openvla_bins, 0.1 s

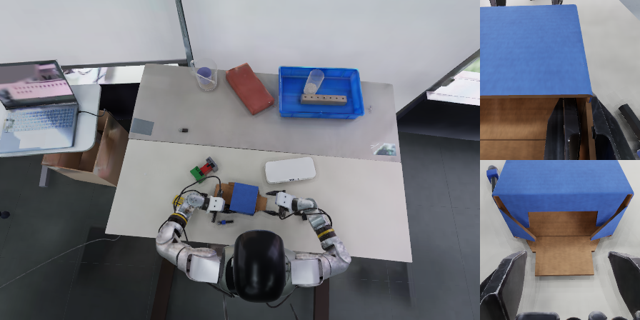R 107 169 1057, -85 1 53, 19 -93 32, 63. L -21 200 1049, 92 28 28, -19 93 -31, 3. Camera 1084, 1 -32 -95

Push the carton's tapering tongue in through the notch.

131 128 128 129 127 129 200 128 128 128 128 128 128 0
